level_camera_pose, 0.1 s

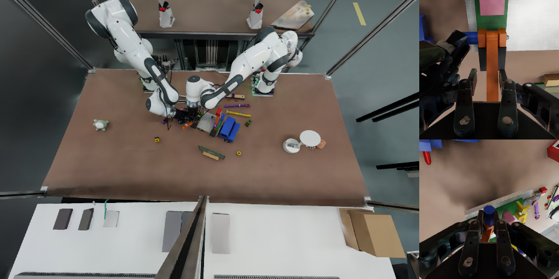R -153 957 496, 61 78 14, 39 -44 81, 17. L -129 919 448, -12 95 -28, 89 -1 -45, 32. Camera 1053, 0 95 31, 100 0 0
R462739374561578514539456581017 L468730362488595472589499455032

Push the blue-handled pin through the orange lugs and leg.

R462739374561578514539456581000 L468729362488595472589498455032
